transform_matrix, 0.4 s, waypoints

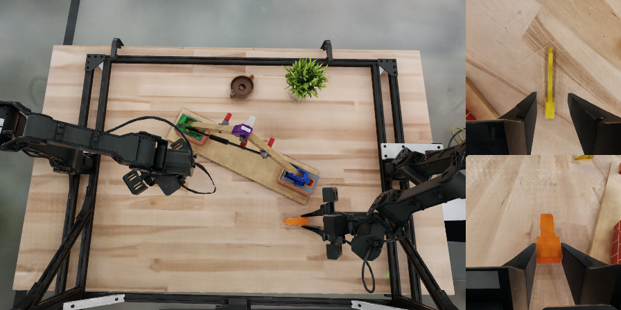R -154 -193 33, 2 84 -54, 99 6 13, 24. L -20 212 51, 1 0 -100, -59 80 0, 30. Camera -170 12 913, 23 1 -97, 2 -100 0
right matrix: -0.141 0.990 0.018 -0.154 0.533 0.061 0.844 -0.193 0.834 0.129 -0.536 0.033; gripper: 0.024
left matrix: -0.805 -0.594 0.007 -0.020 -0.594 0.805 0.004 0.212 -0.008 -0.001 -1.000 0.051; gripper: 0.030

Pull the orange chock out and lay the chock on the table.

right matrix: 0.004 1.000 0.008 -0.156 0.518 -0.009 0.855 -0.188 0.855 0.001 -0.518 0.025; gripper: 0.000
left matrix: -0.805 -0.594 0.006 -0.020 -0.594 0.805 0.004 0.211 -0.007 -0.001 -1.000 0.052; gripper: 0.031
